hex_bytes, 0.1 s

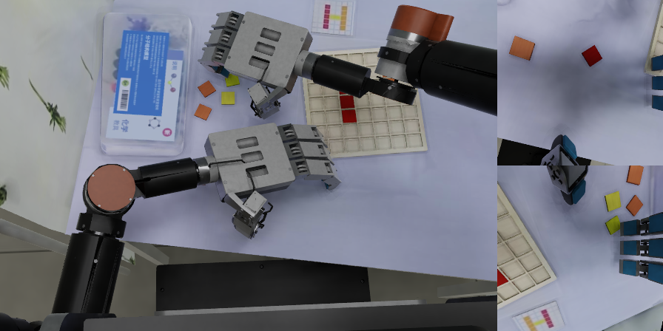R 7 875 413, 20 97 13, 53 0 -85, 75, tips -100 -52 143, -122 -144 145, -95 -161 142, -67 -177 139. L 31 873 187, -15 98 -13, 66 19 73, 142, tips -105 37 147, -155 202 129, -125 219 128, -94 234 127. Camera 907, 0 96 28, 100 0 0

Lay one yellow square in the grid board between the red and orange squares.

80080080080080080070D800800800800800800800800800800800800800800800800800800058800800800800800800800800800800800800
